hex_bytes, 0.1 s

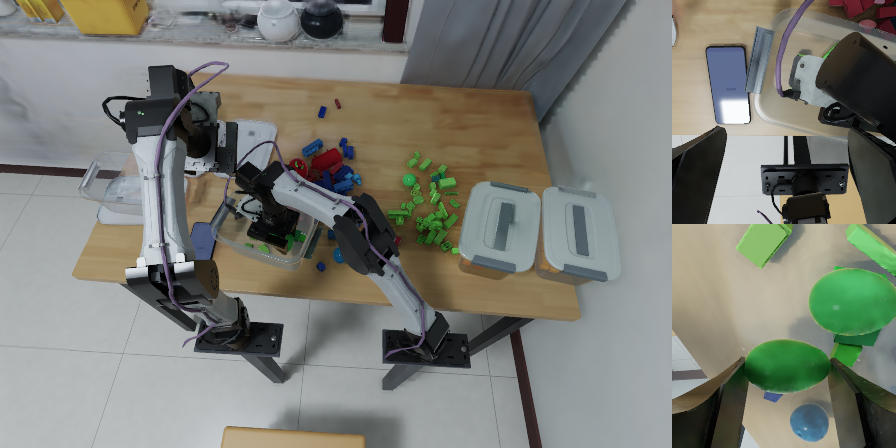R -133 869 448, -15 99 -7, 30 11 95, 55. L -263 620 494, 5 87 50, 100 -1 -7, 86. Camera 930, 0 87 50, 100 0 0

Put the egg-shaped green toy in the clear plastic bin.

7F98278308037F2812D83800800800800800800000
